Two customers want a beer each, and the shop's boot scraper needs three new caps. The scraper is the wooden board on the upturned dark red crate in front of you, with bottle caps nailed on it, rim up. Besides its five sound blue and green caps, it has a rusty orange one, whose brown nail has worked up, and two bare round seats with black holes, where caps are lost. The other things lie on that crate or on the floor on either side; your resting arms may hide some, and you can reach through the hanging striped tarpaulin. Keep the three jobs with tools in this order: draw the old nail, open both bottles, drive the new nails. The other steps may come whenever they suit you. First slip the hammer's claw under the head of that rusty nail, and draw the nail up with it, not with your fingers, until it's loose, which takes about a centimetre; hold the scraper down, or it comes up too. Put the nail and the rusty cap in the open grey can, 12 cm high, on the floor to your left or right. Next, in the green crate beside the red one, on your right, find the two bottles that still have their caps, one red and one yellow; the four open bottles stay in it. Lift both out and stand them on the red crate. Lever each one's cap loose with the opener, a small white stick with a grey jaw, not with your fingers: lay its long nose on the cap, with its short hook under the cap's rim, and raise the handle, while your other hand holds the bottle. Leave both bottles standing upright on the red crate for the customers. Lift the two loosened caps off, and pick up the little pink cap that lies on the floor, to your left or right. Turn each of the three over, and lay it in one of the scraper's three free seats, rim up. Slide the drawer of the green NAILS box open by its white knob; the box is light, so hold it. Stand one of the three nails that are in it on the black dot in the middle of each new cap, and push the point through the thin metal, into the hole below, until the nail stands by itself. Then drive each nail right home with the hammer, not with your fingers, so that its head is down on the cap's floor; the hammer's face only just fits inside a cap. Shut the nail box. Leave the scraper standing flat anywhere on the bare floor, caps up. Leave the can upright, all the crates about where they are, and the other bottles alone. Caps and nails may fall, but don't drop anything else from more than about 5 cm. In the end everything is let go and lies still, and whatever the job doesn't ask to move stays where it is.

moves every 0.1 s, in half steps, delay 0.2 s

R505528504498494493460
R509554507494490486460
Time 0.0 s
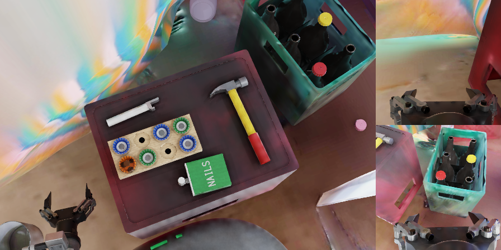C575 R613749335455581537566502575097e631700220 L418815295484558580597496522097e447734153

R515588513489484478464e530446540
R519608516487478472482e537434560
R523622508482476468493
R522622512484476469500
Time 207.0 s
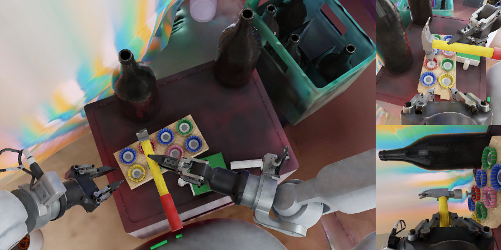C575 R478732297405502532502600498018e618672292 L463742290552577537558500419027e369641204

R502492501498500499490
R502468501
R504506501e509506490
R504552499e488534505
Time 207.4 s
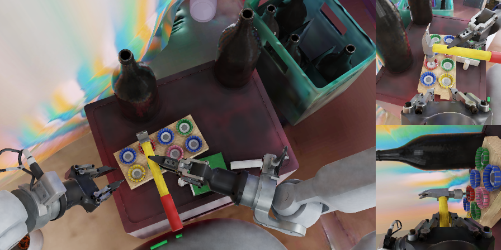C575 R478731297405503532502600497018e617673293 L463742290552577537558500419027e369641204

R504556501
R499524502
R500488500
R500462500
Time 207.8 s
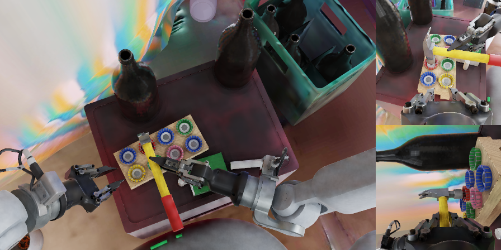C575 R478735297405501531500600497018e617675292 L463742290552577537558500419027e369641204

R504502499
R505556497499500496490
R504564499498500493490
R502526501
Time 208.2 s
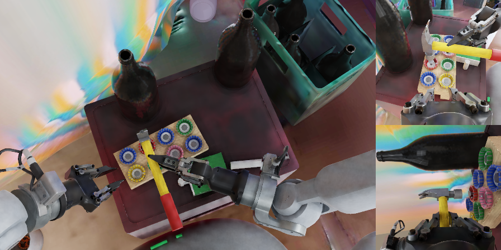C575 R478736297405503532502600497018e618674291 L463742290552577537558500419027e369641204

R504518499
R504516499
R504516499
R504516501
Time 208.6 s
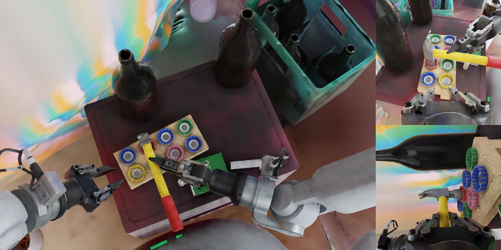C575 R478737297405502531501600498018e616676293 L463742290552577537558500419027e369641204

R504516501
R504516501
R504516501
R504516501
R504516499
R504512499
R502508499
R502508499
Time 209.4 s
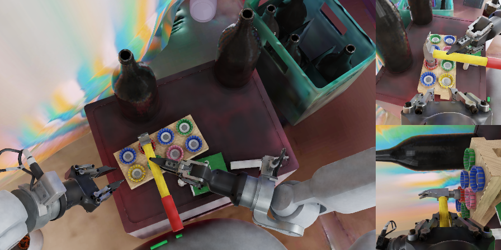C575 R478738297405503531502600497018e616676293 L463742290552577537558500419027e369641205

R502508499
R502508499
R502508499
R502508499
R502506501
R502506501
R502506501
R502506501
R502506501
R502484501 L530496521496508505540
R500464500500500500490 L557492543493516509540
R515442513510500494490 L565486558495520511540
R528426525520498489490 L561490558495516511540
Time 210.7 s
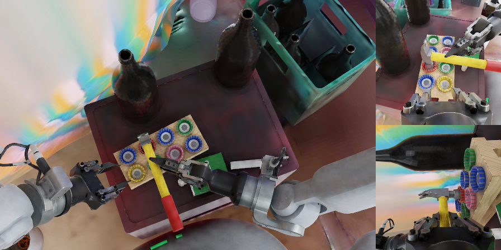C575 R479737297405506532505600496018e619673290 L469742294552579532553499415057e372638213

R557440549533498472490 L535492539498510506528
R578468563543496458490 L508498515501502502515
R575474573546492455490 L497502503
R562470567546488455490 Le510478507
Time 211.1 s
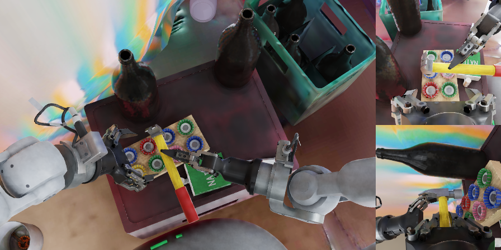C575 R490733304407523530528595516018e630663275 L477740301550582527547500412096e379632230

R544460560546482455490 Le512474508
R533460553544478454490
R518458549544474454490
R510460546540472453490
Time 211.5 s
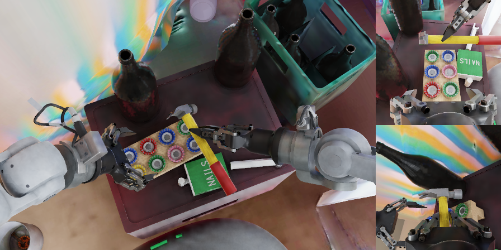C575 R502733314417549527556569545018e638660258 L477740301550582527547500412096e380630231

R502476552537474448490
R499494562538478446490 Le509484507
R498514566541480451490 Le510480507
R498526568545480457490
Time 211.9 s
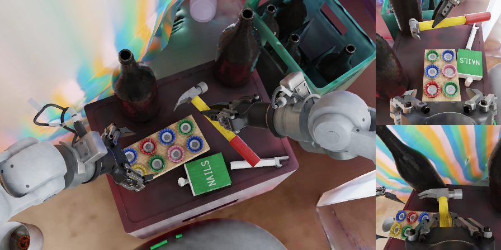C575 R507733325438572530567530568018e635659266 L477740301550582527547500412096e380630231

R494536538528486475490
R488542507511492491490
R490550499504496499490
R492556500
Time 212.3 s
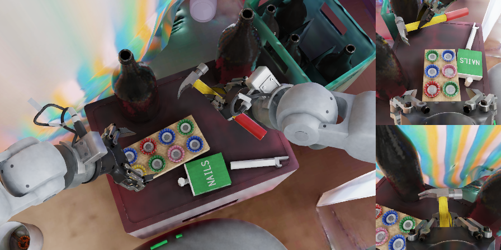C575 R508742334451577541564500576018e629658279 L477740301550582527547500412096e381628232

R492564498
R492568500 Le507488504
R490544499 Le507488504
R490520499
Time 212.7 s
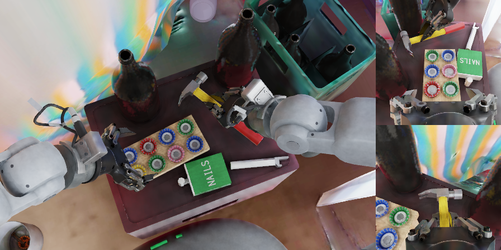C575 R508756335451577541564500576018e626659284 L477740301550582527547500412096e382627232

R487500503
R489496501
R489494501
R489492501
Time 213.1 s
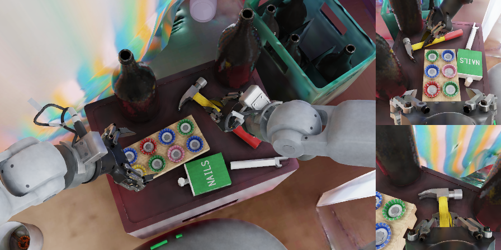C575 R508760335451577541564500577018e624660286 L477740301550582527547500412096e382626232

R492492500
R492492500
R492492500
R492492500
R492492500
R492492500
R492494500
R494494500
R496494501
